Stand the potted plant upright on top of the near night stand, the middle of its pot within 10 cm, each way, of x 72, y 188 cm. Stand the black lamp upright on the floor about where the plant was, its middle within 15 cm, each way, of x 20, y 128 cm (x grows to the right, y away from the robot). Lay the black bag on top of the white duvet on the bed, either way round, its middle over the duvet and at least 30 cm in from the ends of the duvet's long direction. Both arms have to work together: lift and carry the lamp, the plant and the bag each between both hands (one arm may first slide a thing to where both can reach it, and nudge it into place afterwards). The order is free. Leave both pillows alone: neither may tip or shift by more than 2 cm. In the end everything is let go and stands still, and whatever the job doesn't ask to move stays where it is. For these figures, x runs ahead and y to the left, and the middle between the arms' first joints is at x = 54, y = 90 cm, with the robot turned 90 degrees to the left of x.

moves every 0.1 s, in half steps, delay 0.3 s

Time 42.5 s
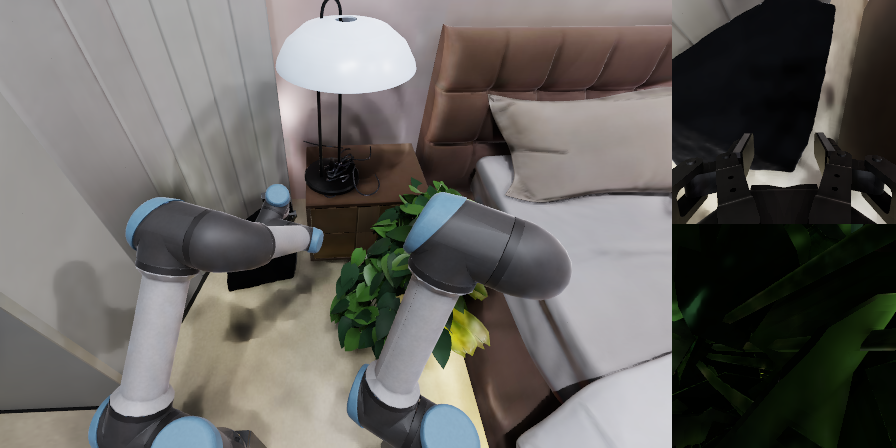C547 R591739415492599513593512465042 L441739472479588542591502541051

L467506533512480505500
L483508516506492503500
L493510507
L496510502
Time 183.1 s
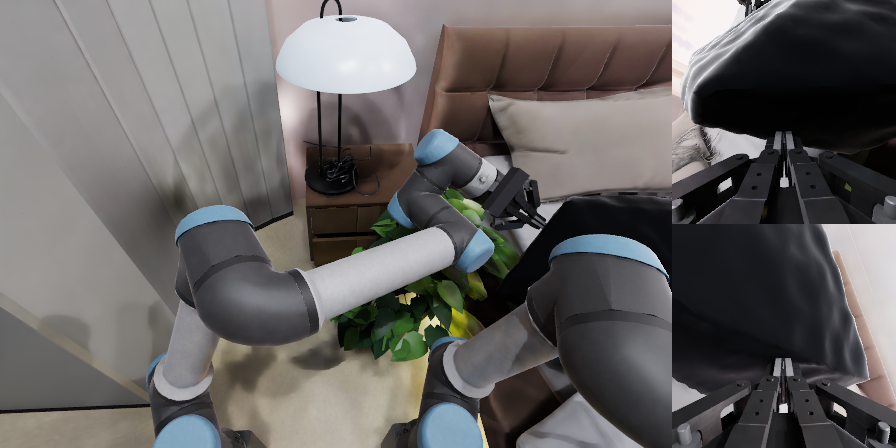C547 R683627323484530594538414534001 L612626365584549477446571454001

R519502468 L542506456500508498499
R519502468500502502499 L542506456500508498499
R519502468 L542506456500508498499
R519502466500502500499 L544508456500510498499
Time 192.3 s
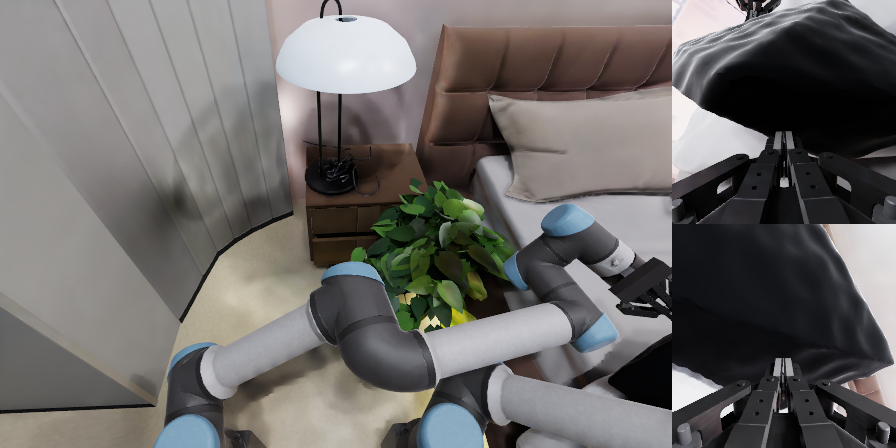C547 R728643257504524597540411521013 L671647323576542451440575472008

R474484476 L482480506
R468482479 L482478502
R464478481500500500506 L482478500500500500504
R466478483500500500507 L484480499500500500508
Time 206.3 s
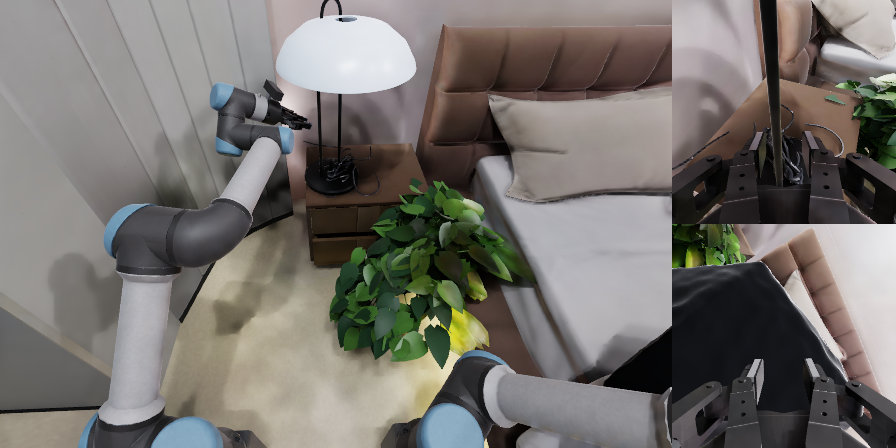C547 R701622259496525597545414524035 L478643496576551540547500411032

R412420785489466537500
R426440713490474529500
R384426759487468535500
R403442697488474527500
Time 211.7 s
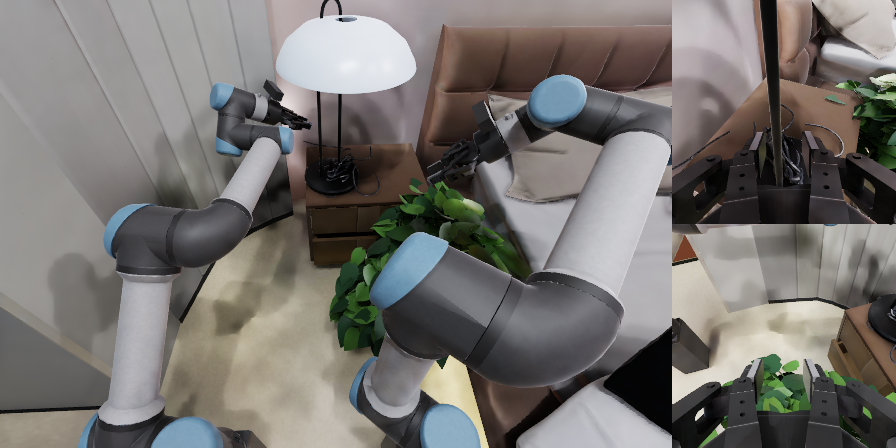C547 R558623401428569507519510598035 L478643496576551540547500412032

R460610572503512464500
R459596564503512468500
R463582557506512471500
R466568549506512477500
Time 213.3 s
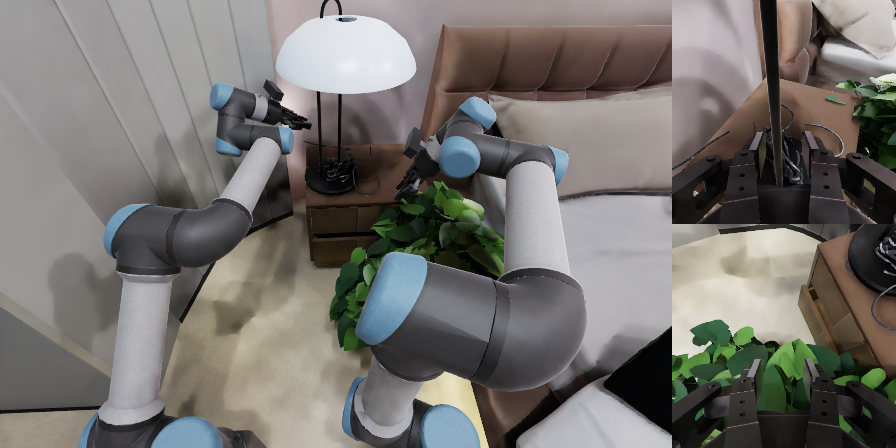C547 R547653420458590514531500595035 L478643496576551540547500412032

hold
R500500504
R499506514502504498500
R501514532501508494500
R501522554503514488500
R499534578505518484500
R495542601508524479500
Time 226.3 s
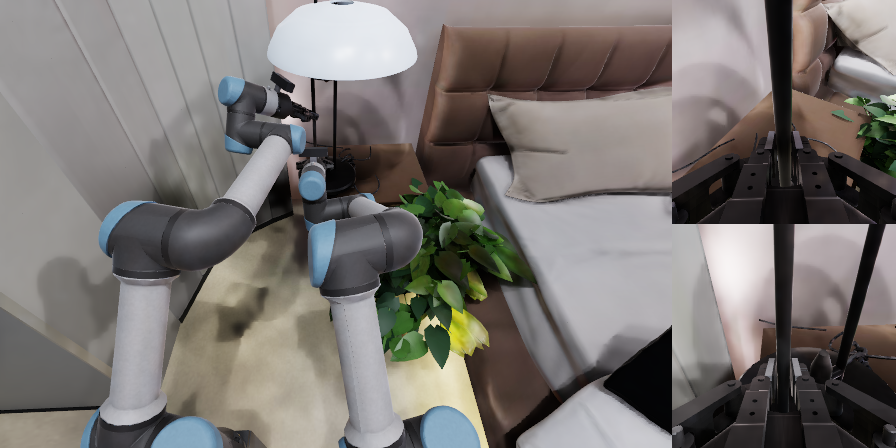C547 R484677490497535593600500503012 L485635492570551549557500418012

R490474451504496502490 L482486449502494500490
R493474460 L484486459
R491474461504496502490 L484486459
R491474461504496502490 L484486459502496500490
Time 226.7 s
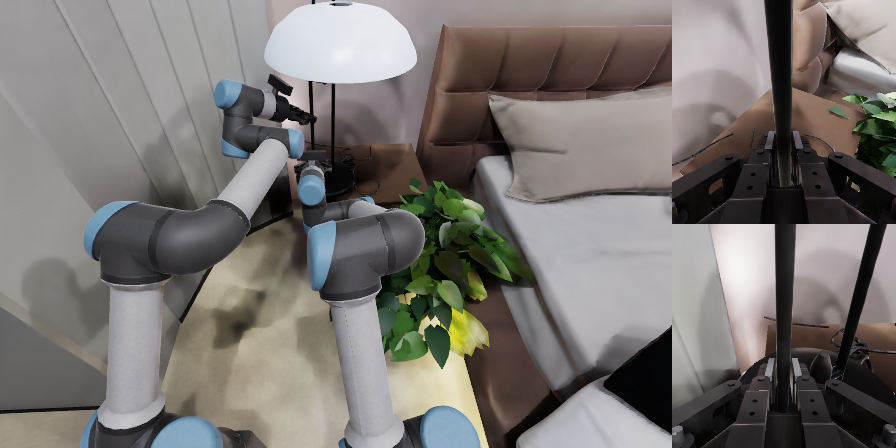C547 R482676485496536593600499505012 L483634487569551551559500419012

R490474459504496502490 L484486455
R490474455506496501490 L484486451502494500490
R490474453506496499490 L484488449502494500490
R490474453506496499490 L482488449502494500490
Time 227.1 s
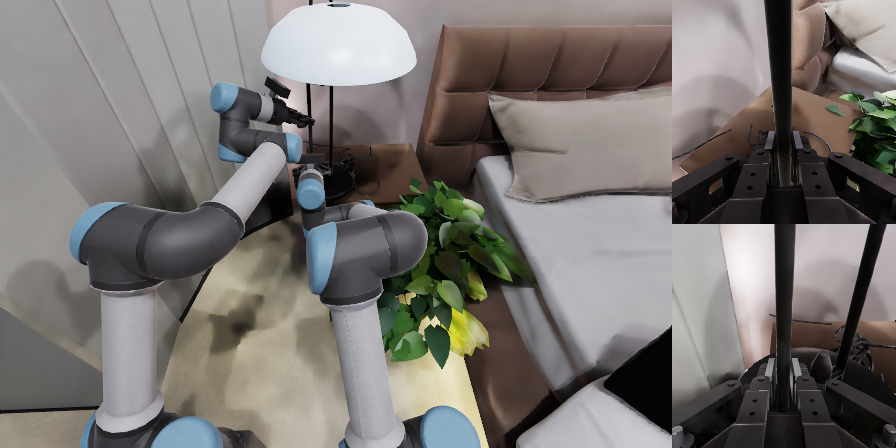C547 R481676481494536593600500506012 L482634483569551552560500420012

R490476453504496500490 L482488449502494500490
R490476459 L484488455
R490476459 L484488455502494500490
R490476457504496502490 L484488455502494500490
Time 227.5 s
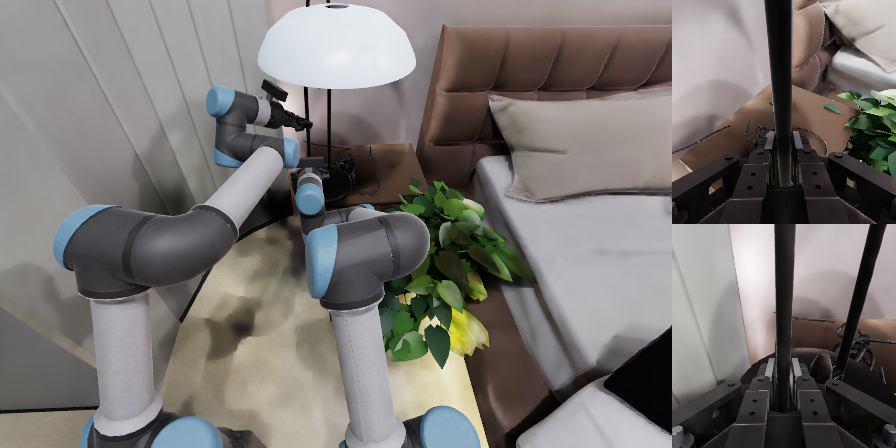C547 R480675475492535593600500508012 L481633477568551553561500421012

R490476455504496502490 L484488453502494500490
R490476453504494502490 L484488451502494500490
R490476453506494501490 L484488449502492500490
R488476453506494501490 L482488449502492500490
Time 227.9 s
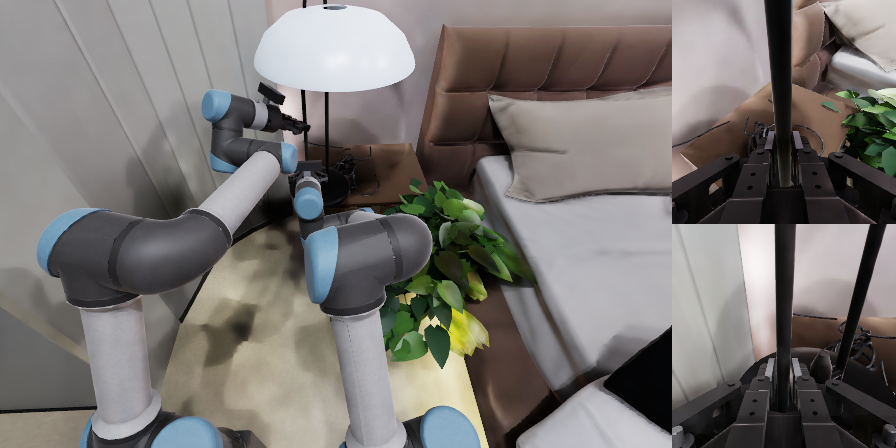C547 R478675470491536593600500510012 L479632471567551554563500422012

R488476451506494501490 L482490449502492500490
R490478459504496500490 L484490455502494500490
R490478457504494500490 L484490455502494500490
R490478457504494500490 L484490455502492500490
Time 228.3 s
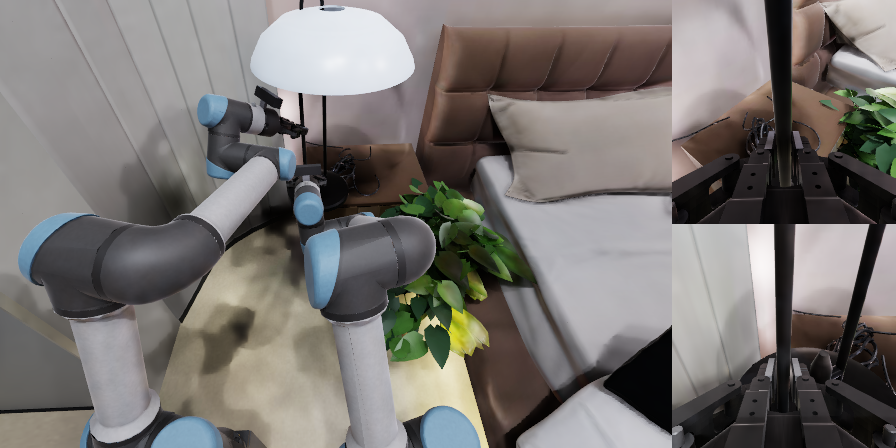C547 R477674464488535593599500513012 L478632466565551556565500424012

R488478455504492502490 L484490453502490500490
R488478453504492502490 L482492451502490500490
R488478453504490502490 L482492449502490502490
R488478451504490502490 L482492449502490502490
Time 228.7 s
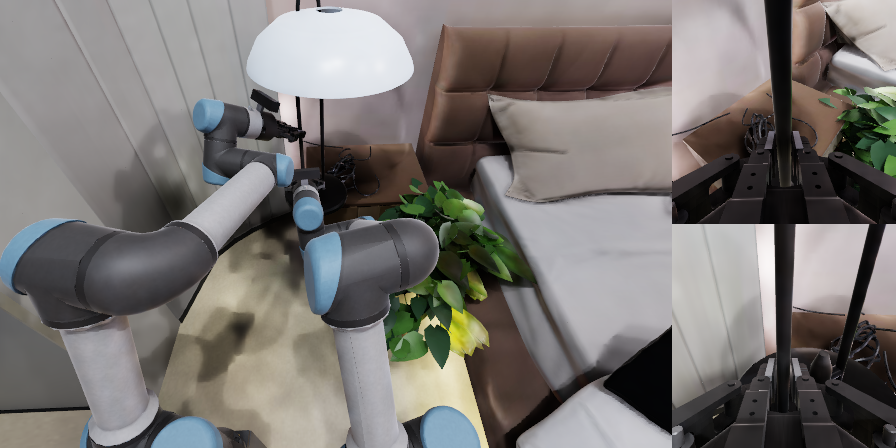C547 R476674459486535593599500515012 L476632461564551557567500425012

R488478451504490502490 L482492449502488500490
R490480459504492500490 L484492455502490500490
R490480459506490499490 L484494455502488500490
R490482459506488499490 L484494455502486500490
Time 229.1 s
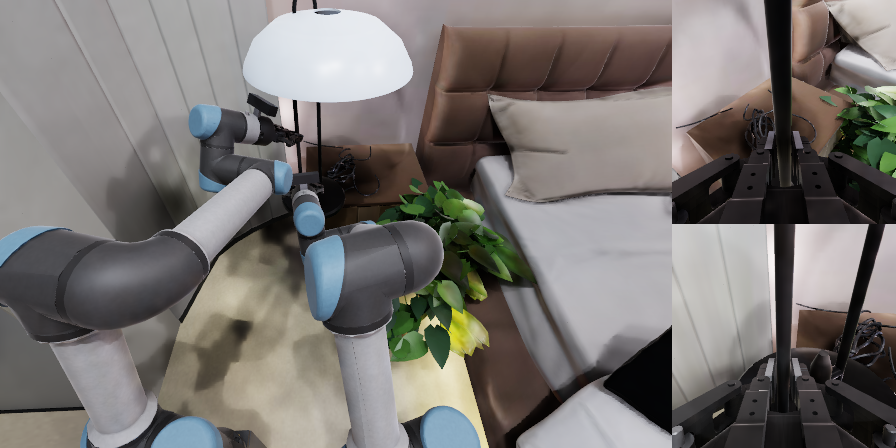C547 R474673453482536592598500519012 L475631455562551560570501428012

R488482457506486501490 L482494453502484500490
R488482455504484502490 L482494451502482500490
R488482453504484502490 L482494449502482500490
R490482459504486502490 L484494455502484500490
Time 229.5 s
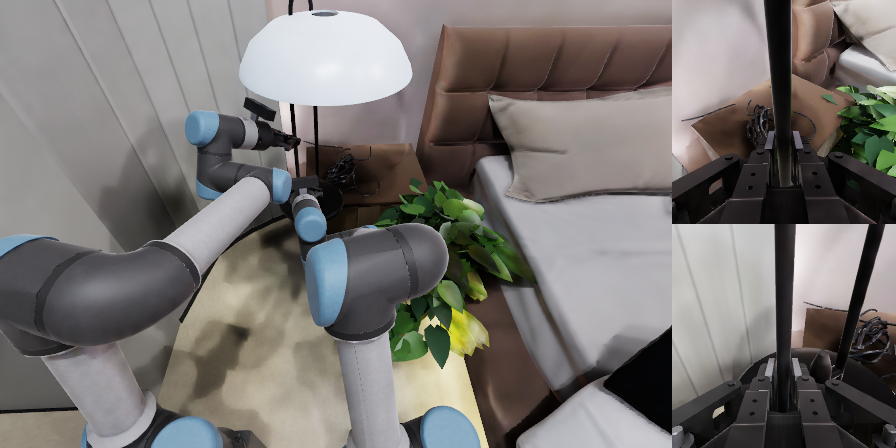C547 R472673448478535591597500523012 L473631450559551563573501432012

R490484459504482502490 L484496455500482500490
R490484459504480500490 L482498455500478500490
R490486457504476500490 L482498453500476500490
R493486462504478500490 L484498457502478500490
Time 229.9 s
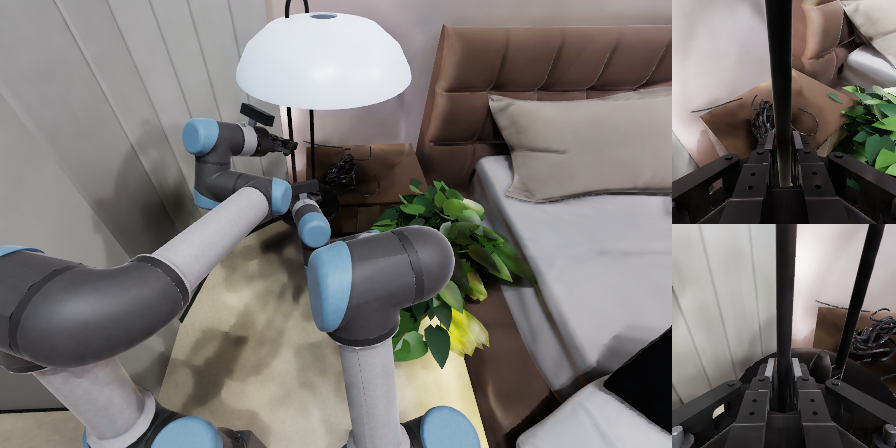C547 R470673443472535589595500530012 L472631445554551567578501437012

R493486462504474502490 L484500455502474500490
R491488461504472502490 L484500455502470500490
R493488464506472501490 L484502457502470500490
R491490463506468501490 L484502457502466500490
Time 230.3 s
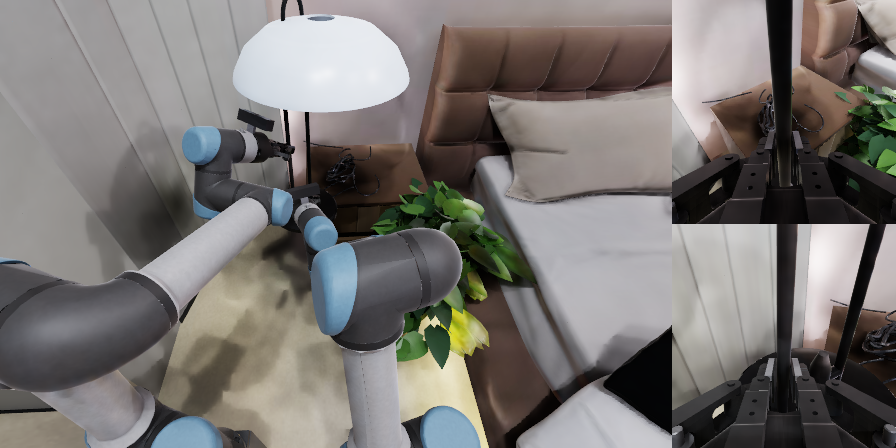C547 R469673438463536586592500539012 L470631440547551572583501444012

R491492461506464501490 L482504455502462500490
R493490468504470502490 L485504463502468500490
R493492466504466502490 L485506461502466500490
R493494466504464500490 L485508461502464500490
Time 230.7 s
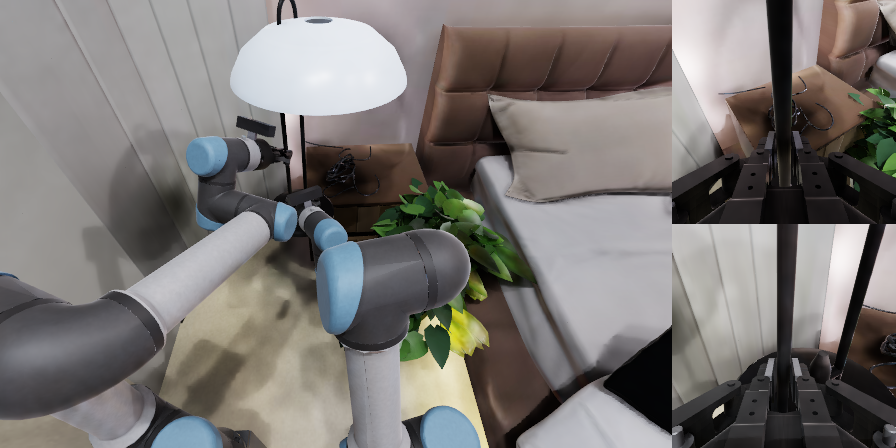C547 R467674433453535581586501550012 L468632436538551577590501456012

R491500465504460500490 L482512459500460500490
R491504463504458500490 L482518455500458500490
R491504469504466502490 L485516463500464500490
R491506469504468502490 L485520463500466500490
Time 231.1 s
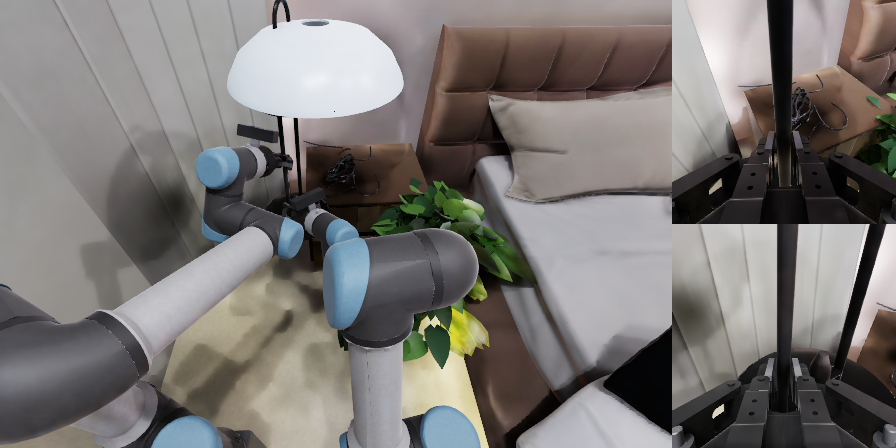C547 R466675429443535574579501561012 L467633432527551582595501467012

R491510471504470502490 L485524463500468500490
R491514471504470502490 L485528463500470500490
R491520471504470500490 L485532463500470500490
R489524471504472500490 L483536463500472500490
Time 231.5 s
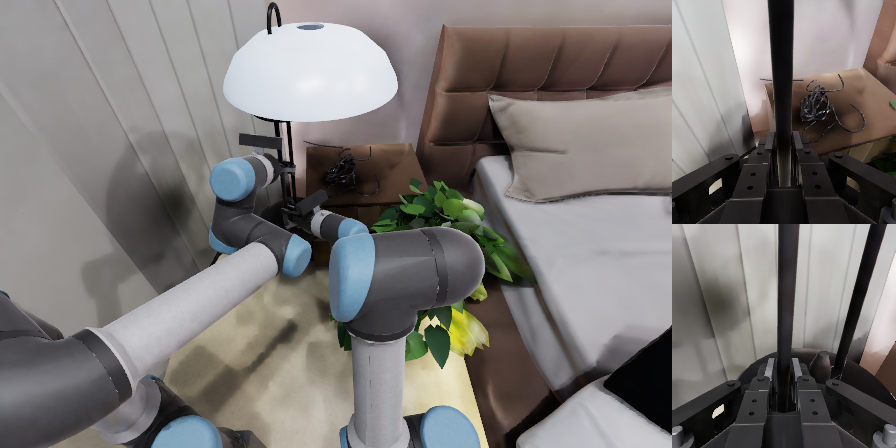C547 R465676425432535564569501573012 L465634428514551585599501483012

R489526471504472500490 L483540463500472500490
R490524475504476500490 L485538467500476500490
R490526475502476502490 L485540467500476500490
R490528475502478502490 L485540467500478500490
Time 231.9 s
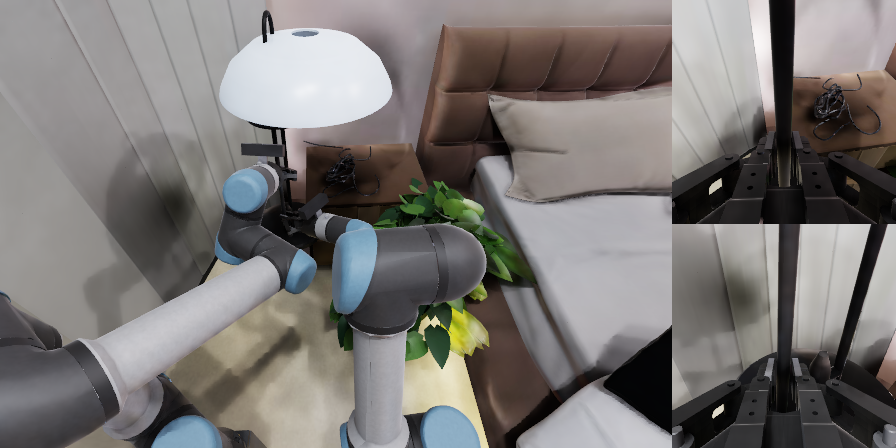C547 R463680421424534555558501581012 L463638424502550586600501497012

R490528475502480502490 L485542469498480500490
R490528477502480502490 L487542469498482500490
R490528479504482500490 L487540471498484500490
R492522483504484500490 L490536475498486500490
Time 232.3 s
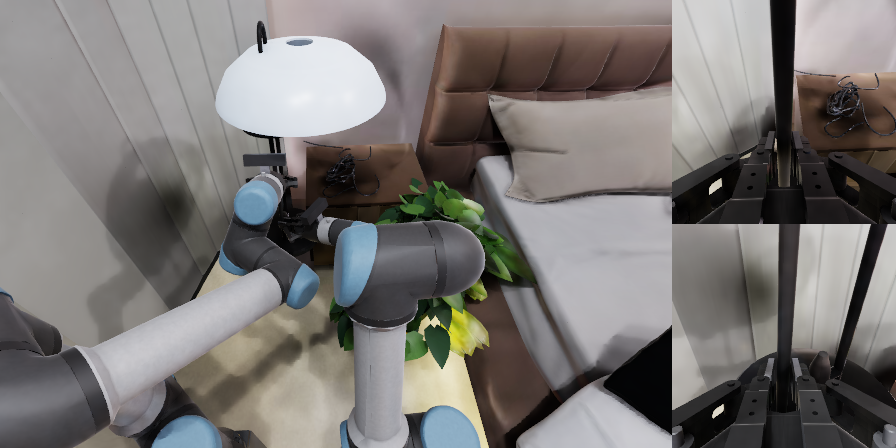C547 R462684418419534547550501586012 L462642420494550586600501507012

R493520485504486500490 L490534477500488500490
R493518485502488502490 L492532479500490500490
R495518486502490502490 L492530481500490500490
R495516486502490502490 L492530481498492500490
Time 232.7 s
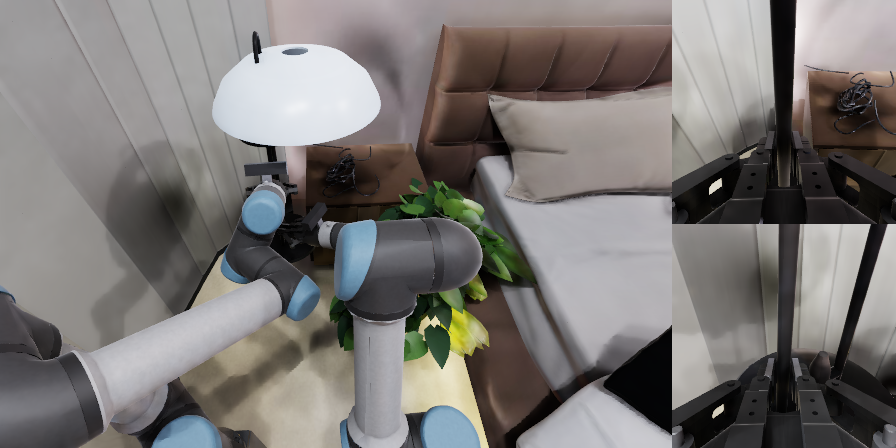C547 R461687415416534542545501589012 L461645418489550586599501513012

R495514488502492502490 L494528482498492500490
R495512488502492502490 L494526482498494500490
R495510490502492500490 L495524484498494500490
R495508492504494500490 L495522486
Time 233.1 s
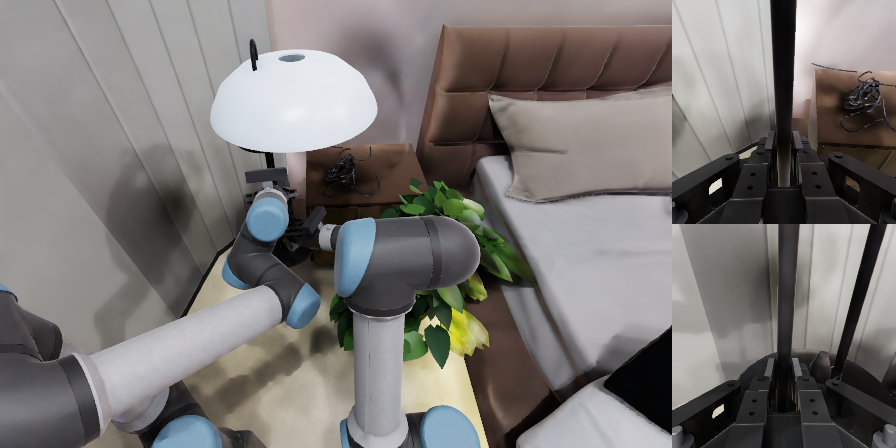C547 R460690413414534538541501591012 L460648416485550585599501517012

R495508492504494500490 L495520486498496500490
R495506494504494502490 L495520488498496500490
R495506494502494502490 L497518488
R495504494 L497518488500496500490
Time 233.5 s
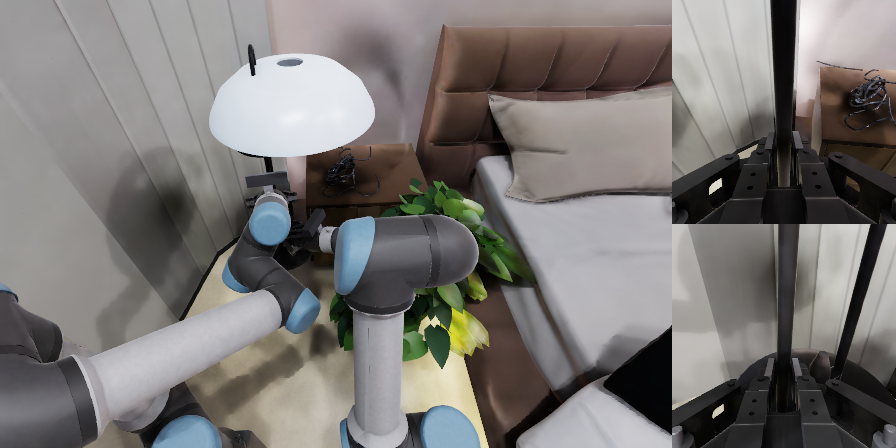C547 R459692412413534536539501592012 L459650415483550585598501520012

R497502494 L497516488
R497502494 L497514490
R497502494502496502490 L497514490500498500490
R498500496 L497514490
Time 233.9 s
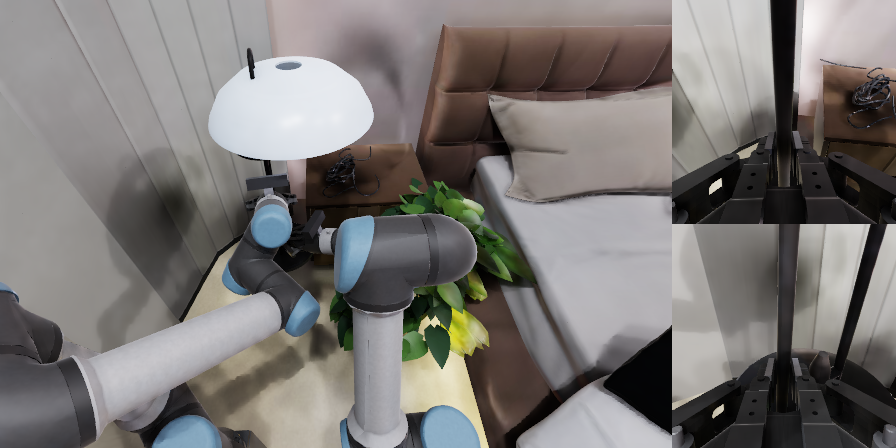C547 R459694411412534534537501593012 L459651414481550584598501522012

R498500496504496502490 L497514490498496500490
R498500496504496502490 L497514490
R498500496 L497514490
R498500496504496500490 L497514490
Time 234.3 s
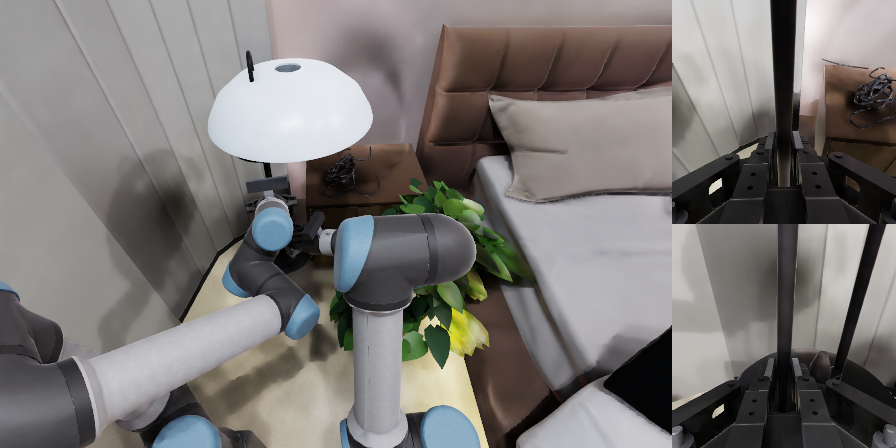C547 R459694411412534534536501593012 L458652413480550584597501522012

R498500496 L497514490
R498500496502496500490 L497514490500498500490
R498500496 L497512492
R498498496 L497512494
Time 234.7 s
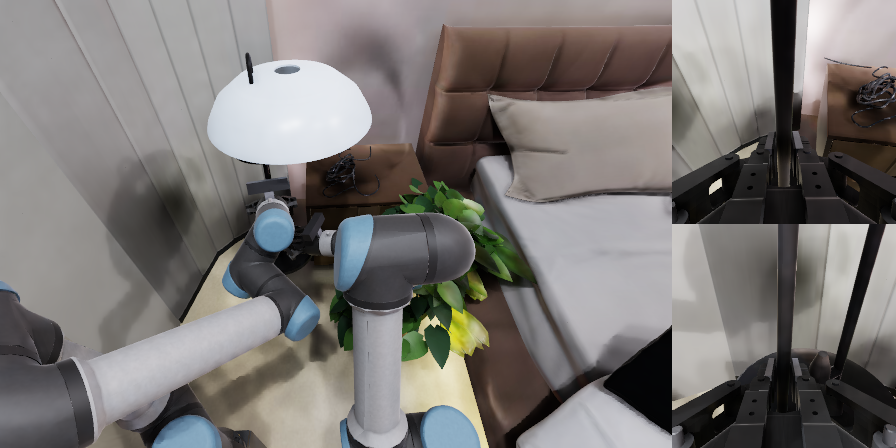C547 R458695410412534533535501594012 L458653413479550584597501524012

R498496498 L497510494
R498496498 L499508494
R498496498 L500508496
R498494498 L500508496
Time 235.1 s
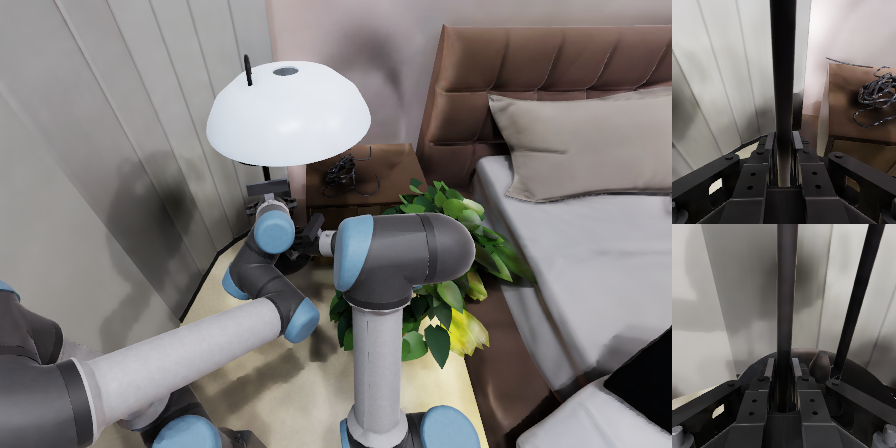C547 R458696410412535532534501594012 L458654412478550584597501525012

R498494498 L500506496
R498494498 L500506496
R498494500 L500506496
R495504494504494502490 L497516490498496502490
R493514489504490502490 L493526485498494502490
R488522483504488502490 L490536481498490502490
R488528479502486502490 L488542477498488500490
R486532477502486502490 L488546475498488500490
R486534475502486502490 L488548473498488500490
R486534473502484502490 L487548471498488500490
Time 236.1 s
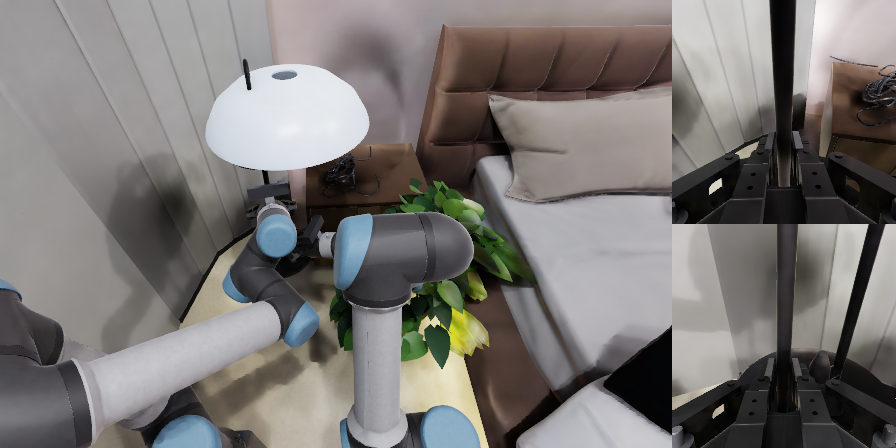C547 R458698408411534529531501595012 L457656411476550583596501528012

R488526479502488502490 L490538477498490500490
R488526479502488502490 L490538477498490500490
R486526479502488502490 L488540477498490500490
R486530477502486502490 L488542477498490502490
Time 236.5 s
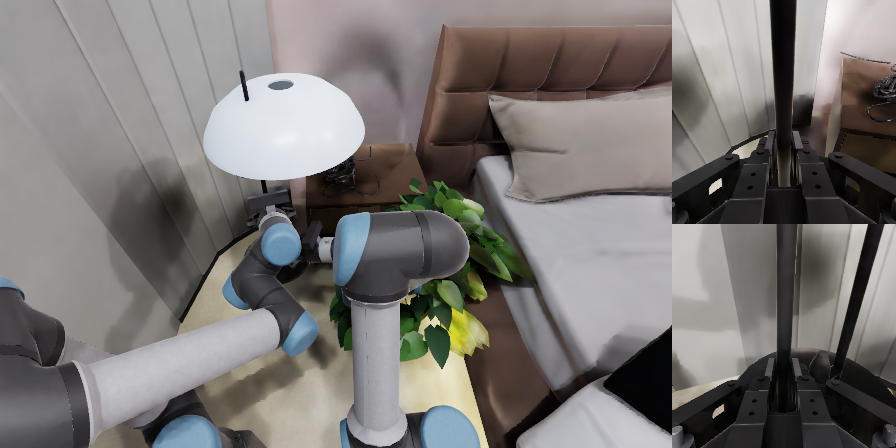C547 R457703406410535525527501596012 L456660408472550582595501532012

R486532475502486502490 L488546475500490502490
R484534475502486502490 L488548473500488502490
R484536473502486502490 L488548473500488500490
R484536473502486502490 L486548473498488500490
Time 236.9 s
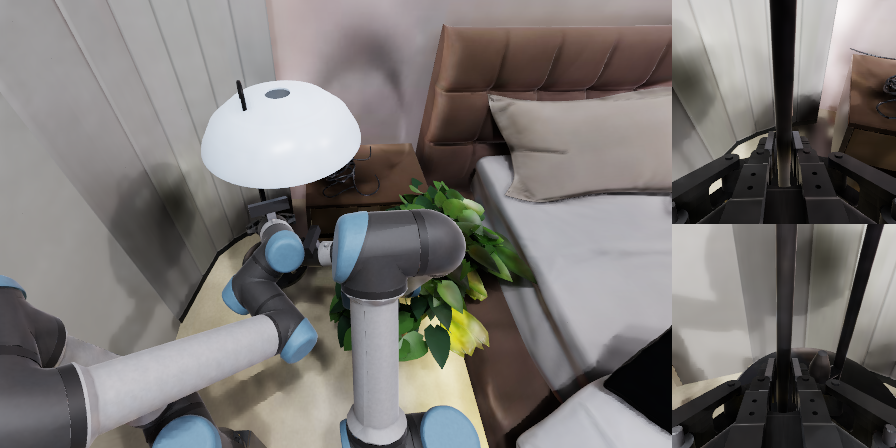C547 R455707404409535521523501597012 L455665406468550580593501536012

R486530477502488504490 L488544477498490500490
R486530477502488504490 L488544477498490500490
R486530477502488504490 L488544477498490500490
R484532475502486502490 L488546475498490500490
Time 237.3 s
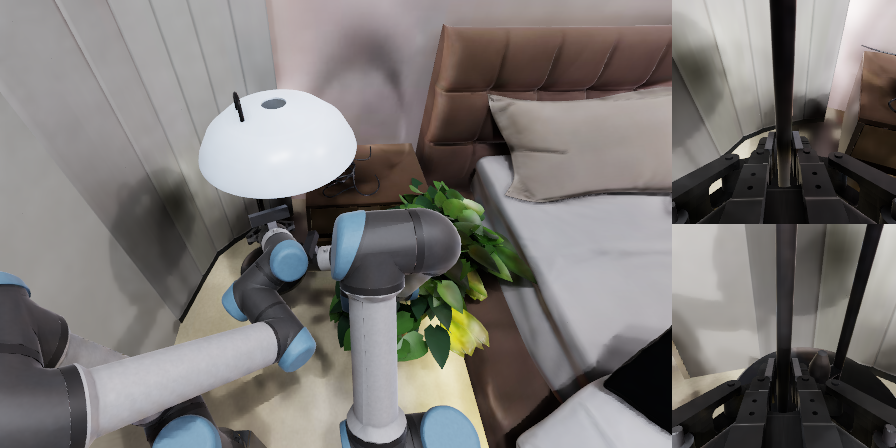C547 R454712401408535516518501598012 L453670403464550579591501541012

R484534475502486502490 L488546475498490500490
R484534473502486502490 L488548473498490502490
R484536473502486502490 L488548473498490502490
R484536473502486504490 L488548473498488502490
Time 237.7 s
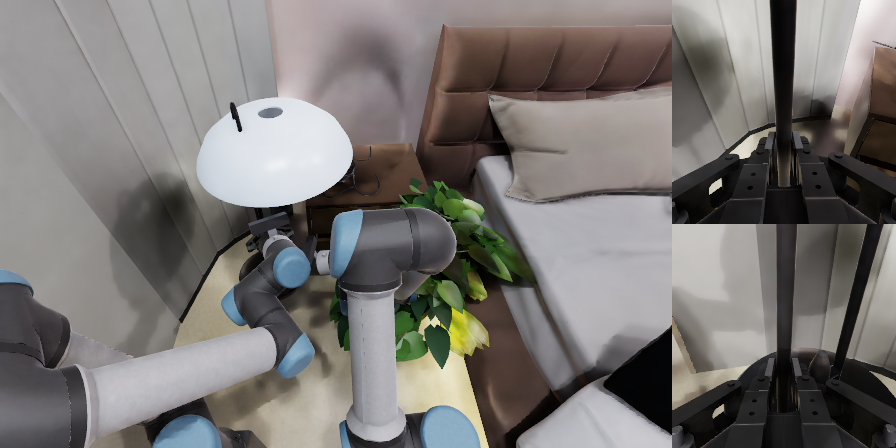C547 R453717398407535512513501599012 L452675400460550577589500546012

R484530477502488504490 L488544477500490500490
R484530477502488504490 L488544477500490500490
R484530477502488504490 L488544479500490500490
R484532477502488504490 L488546477498490500490
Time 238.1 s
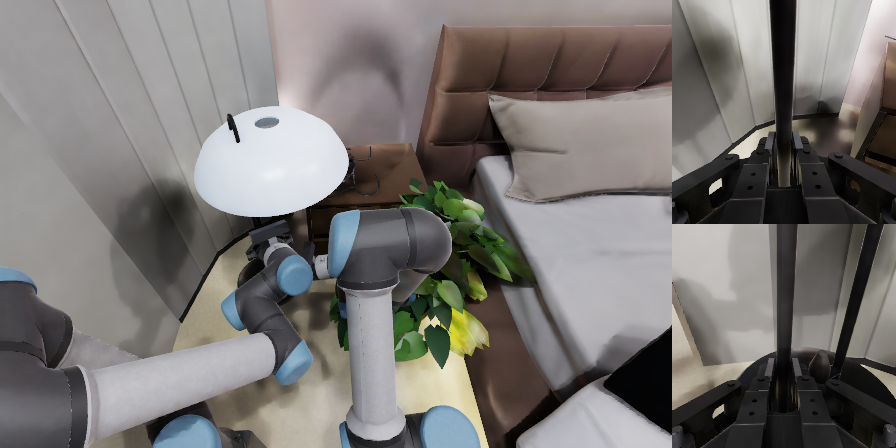C547 R451722396406535507508501600012 L450680397457550575587501550012

R484534477502486504490 L488546477498490500490
R482534475502486504490 L488548475498490500490
R482534475502486502490 L486548475500490500490
R482534475502486502490 L486548475500490502490
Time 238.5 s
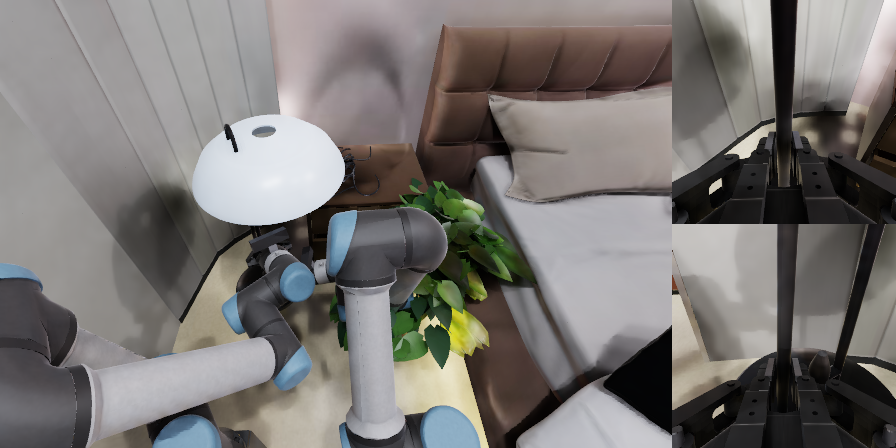C547 R450727393406534503504501600012 L449684395454550573585501553012

R484528479502488502490 L488542479500490502490
R484528479502488504490 L488542479500490502490
R482528479502488504490 L488542479498490500490
R482530479502488504490 L488544477498490500490
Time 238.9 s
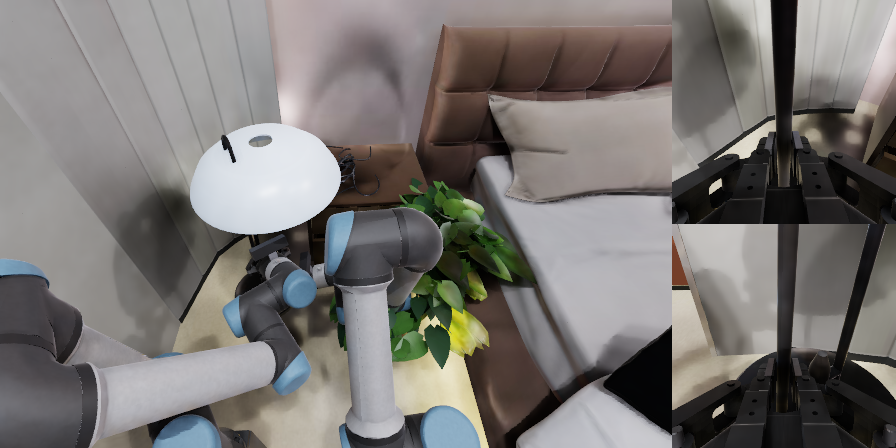C547 R449732390406535499499501600012 L447690392451550571582501557012

R482532477502488504490 L488546477498490500490
R482534477502488504490 L488546475498490500490
R482534477502488504490 L488548475500490500490
R482534477502488504490 L488548475500490500490
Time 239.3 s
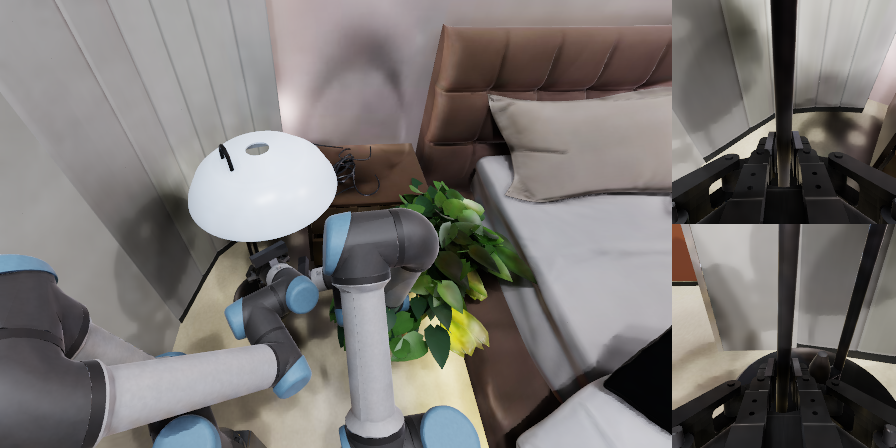C547 R447736388406535495495501600012 L446693390448550569580501560012

R482530479500488504490 L488542477500490500490
R482528479500488504490 L488542479500490500490
R482530479500488504490 L488542479498490500490
R482530479502488504490 L488544477498490500490
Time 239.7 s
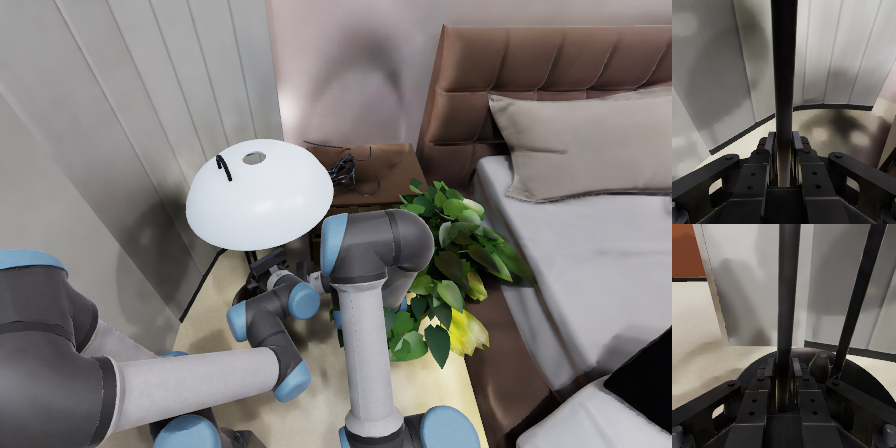C547 R446741386407535491491501600012 L445699388445550567577501563012

R482532477503488506490 L488546477498490500490
R482534477503488506490 L488546475500490500490
R480534478503488506490 L488546475500490500490
R480534478500488504490 L488548475500490500490
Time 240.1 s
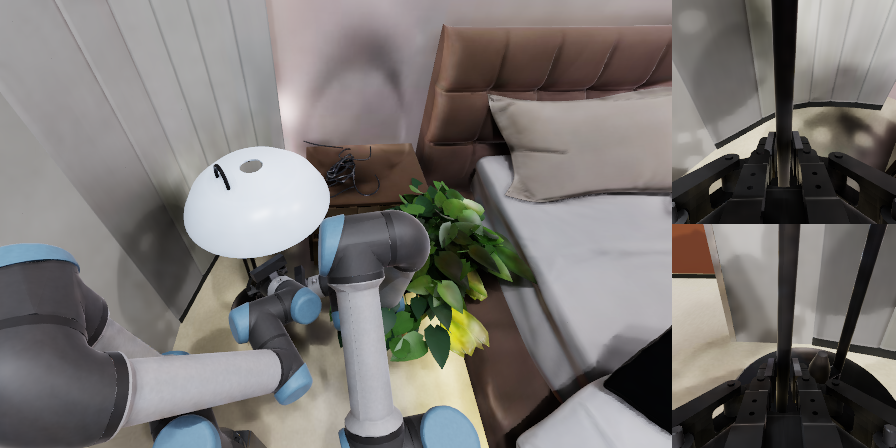C547 R445746383407535487487501599012 L443703385442550564575501566012

R482528481500490504490 L488542479500490500490
R482528481500490504490 L488542479500490500490
R482530481500490504490 L488542479500490500490
R482532481502490504490 L488544479498490500490
